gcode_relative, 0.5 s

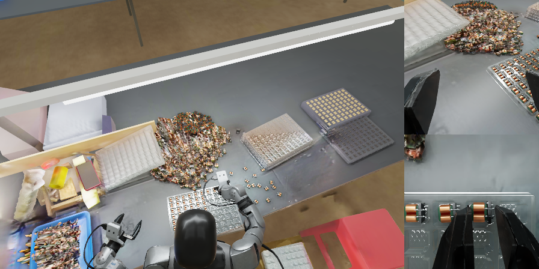R 352 -104 25, 48 11 -87, 23 -97 0, 20. L 159 285 182, 90 -35 -25, -34 -94 9, 80. Camera -87 -10 1133, 57 0 -82, -1 -100 -1

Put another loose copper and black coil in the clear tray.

T1 G91 G1 X-0.4 Y-0.5 Z-0.3 A0.0 B0.0 C0.0 S0.0
